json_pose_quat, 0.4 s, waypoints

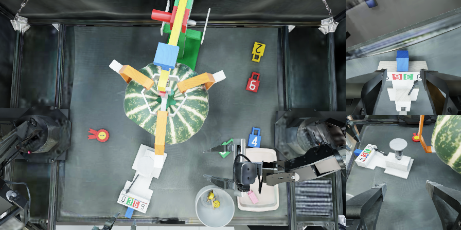R -83 -102 187, 1 90 -44, 100 -1 0, 61. L -284 155 62, 33 -12 -94, 35 94 0, 51. Camera 0 -2 853, 9 0 -100, 1 -100 0
{"right": {"position": [-0.083, -0.102, 0.187], "rotation": [0.375, -0.601, -0.597, -0.376], "gripper": 0.061}, "left": {"position": [-0.284, 0.155, 0.062], "rotation": [0.177, 0.175, 0.968, -0.032], "gripper": 0.051}}

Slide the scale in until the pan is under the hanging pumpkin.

{"right": {"gripper": 0.063}, "left": {"position": [-0.270, 0.149, 0.012], "rotation": [0.180, 0.167, 0.969, -0.028], "gripper": 0.050}}
